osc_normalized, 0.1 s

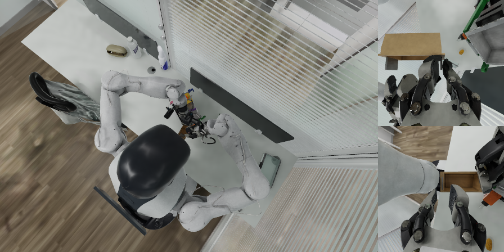R 272 21 313, -53 54 -66, 84 22 -49, 25. L 334 62 244, -30 -58 -76, 84 23 -50, 3. Camera 139 -96 1312, 17 13 -98, 63 -77 1

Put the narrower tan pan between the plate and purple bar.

[-0.016, 0.012, -0.015, 0.000, 0.000, 0.000, 0.57, 0.000, 0.000, 0.000, 0.000, 0.000, 0.000, 1.00]
